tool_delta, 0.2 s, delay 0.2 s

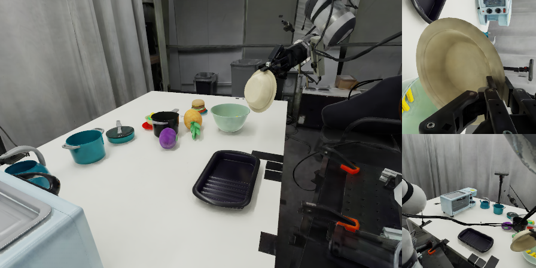R 222 158 791, -86 33 -39, -31 -94 -12, 14. Camera 416, -2 45 89, 100 3 0

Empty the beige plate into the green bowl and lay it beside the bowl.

R564479493516488503499
